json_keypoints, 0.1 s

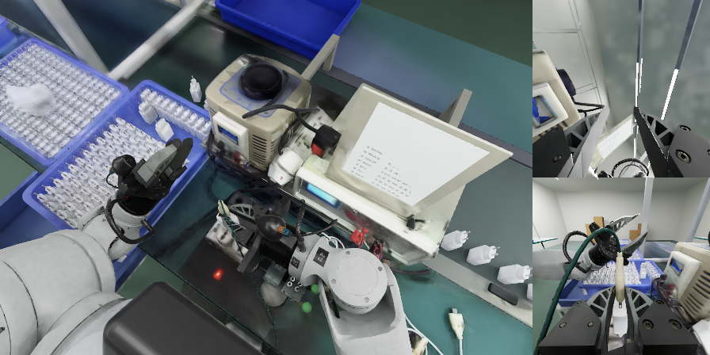R 217 142 256, -1 96 -26, 100 1 -1, 14. L 264 251 338, 76 -33 56, -61 -7 79, 43. Camera 120 -14 763, 36 23 -91, 54 -84 0
{"right": {"points": [218.1, 26.4, 287.7, 200.0, 142.0, 256.3, 233.6, 142.4, 256.1]}, "left": {"points": [173.2, 290.9, 270.4, 244.7, 249.1, 362.7, 283.4, 253.4, 313.3]}}

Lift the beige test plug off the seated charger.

{"right": {"points": [218.1, 26.5, 295.0, 206.9, 142.2, 263.5, 226.9, 142.3, 263.3]}, "left": {"points": [173.2, 290.7, 270.4, 244.4, 248.9, 363.1, 283.6, 253.3, 313.0]}}
